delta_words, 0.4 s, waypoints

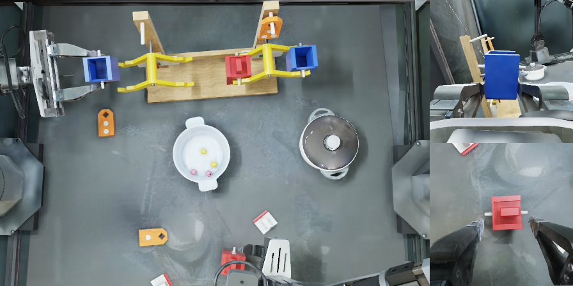R 42 790 -157, -57 82 8, 13 0 99, 58. L -214 680 211, 100 -3 7, 8 22 -97, 40. Camera 857, -1 99 12, 100 1 0

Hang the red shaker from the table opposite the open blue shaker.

R left 7 down 9 away 1 tipaway 0 open 1 L right 0 close 40
